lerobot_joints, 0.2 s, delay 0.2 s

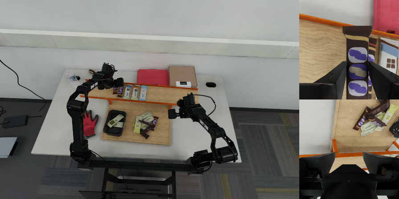R joints 16 82 44 -26 -13 8, 295 -210 262, 36 34 -87, -24 93 27, 63. L joints -9 126 92 -30 6 -19, 506 238 231, 42 -18 -89, 10 -96 24, 28. Camera -164 -39 1213, 51 1 -86, 7 -100 3
{"right_j1.pos": 15.8, "right_j2.pos": 82.1, "right_j3.pos": 44.3, "right_j4.pos": -25.5, "right_j5.pos": -13.4, "right_j6.pos": 8.0, "right_grip.pos": 79, "left_j1.pos": -8.8, "left_j2.pos": 126.2, "left_j3.pos": 91.8, "left_j4.pos": -30.2, "left_j5.pos": 6.0, "left_j6.pos": -18.8, "left_grip.pos": 35}

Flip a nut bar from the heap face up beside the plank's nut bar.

{"right_j1.pos": 15.1, "right_j2.pos": 80.5, "right_j3.pos": 43.9, "right_j4.pos": -27.9, "right_j5.pos": -7.7, "right_j6.pos": 2.6, "right_grip.pos": 80, "left_j1.pos": -9.2, "left_j2.pos": 130.1, "left_j3.pos": 97.0, "left_j4.pos": -35.3, "left_j5.pos": 1.8, "left_j6.pos": -13.7, "left_grip.pos": 16}
